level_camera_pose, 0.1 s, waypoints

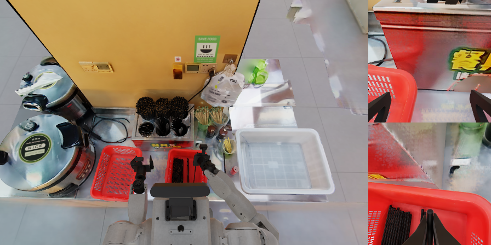R 72 1304 396, -28 72 63, 95 29 8, 6. L -268 1280 375, -2 38 92, 100 -1 3, 89. Camera 1444, -1 90 44, 100 1 0
R518826349472572563595529508006 L433820344498538592600499503089

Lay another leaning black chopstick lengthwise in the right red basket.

R511837348480577561598521506002 L434820344498538592600499503089
